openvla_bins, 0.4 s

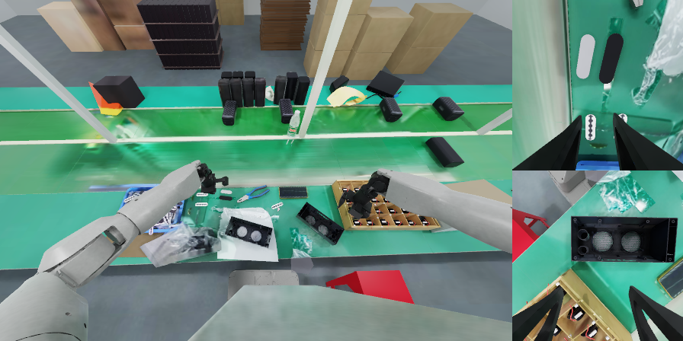R 414 190 743, -23 72 65, -76 -55 34, 75. L -240 109 906, 6 52 85, 9 85 -53, 37. Base. Head 0 58. Camera 904, 0 -54 -84

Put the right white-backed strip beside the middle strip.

128 128 128 128 128 128 217 218 141 122 133 146 102 108 128 128 128 128 128
